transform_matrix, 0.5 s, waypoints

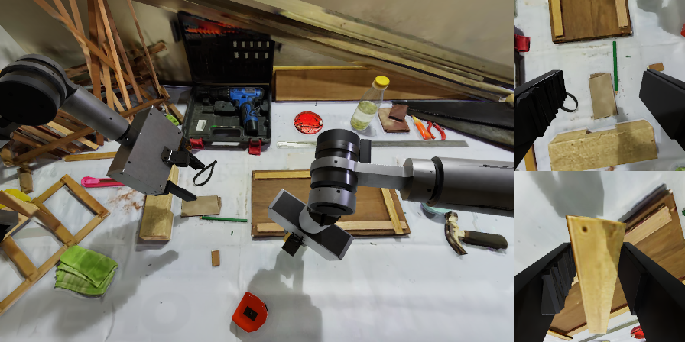R 379 -71 81, 13 -3 -99, 59 80 5, 38. L 478 170 156, -4 -45 -89, -100 9 0, 72. Camera 243 21 611, 50 1 -87, 1 -100 0
right matrix: -0.796 0.591 0.132 0.379 0.592 0.805 -0.032 -0.071 -0.125 0.053 -0.991 0.081; gripper: 0.038
left matrix: -0.078 -0.996 -0.041 0.478 -0.891 0.088 -0.445 0.170 0.447 0.002 -0.895 0.156; gripper: 0.072

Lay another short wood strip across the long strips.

right matrix: -0.958 0.243 0.154 0.405 0.245 0.970 -0.008 -0.028 -0.151 0.030 -0.988 0.078; gripper: 0.000
left matrix: -0.076 -0.996 -0.037 0.479 -0.893 0.084 -0.443 0.171 0.445 -0.001 -0.896 0.157
